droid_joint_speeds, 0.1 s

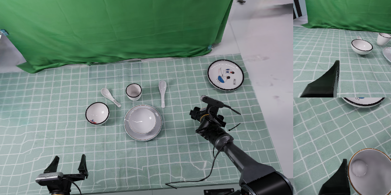R joints 16 90 -46 -51 28 80, 346 -276 88, 50 -27 -83, -44 -90 2, 71. L joints -1 1 3 -6 16 1, 177 286 141, 96 -4 -28, -1 -100 9, 99. Camera 46 -15 936, 42 0 -91, -5 -100 -2

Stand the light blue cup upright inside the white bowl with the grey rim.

[0.67, 0.10, -0.48, 0.23, 0.33, -0.30, 0.44, 0.00, 0.00, 0.00, 0.00, 0.00, 0.00, 0.00]
